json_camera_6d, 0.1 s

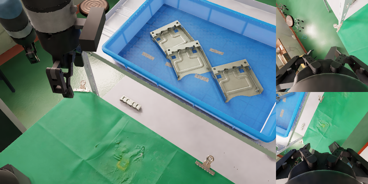R -144 -30 515, -1 60 80, -10 79 -60, 85. L -389 -156 852, -15 27 95, 32 92 -21, 85. Camera 846, 0 -59 -80
{"right": {"position": [-0.144, -0.030, 0.515], "rotation": [0.995, 0.084, -0.047, -0.096, 0.794, -0.600], "gripper": 0.085}, "left": {"position": [-0.389, -0.156, 0.852], "rotation": [0.934, -0.274, 0.229, 0.322, 0.922, -0.214], "gripper": 0.085}}

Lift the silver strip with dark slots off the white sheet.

{"right": {"position": [-0.144, -0.030, 0.515], "rotation": [0.995, 0.084, -0.047, -0.096, 0.794, -0.600], "gripper": 0.085}, "left": {"position": [-0.396, -0.132, 0.867], "rotation": [0.914, -0.351, 0.203, 0.382, 0.913, -0.144], "gripper": 0.085}}
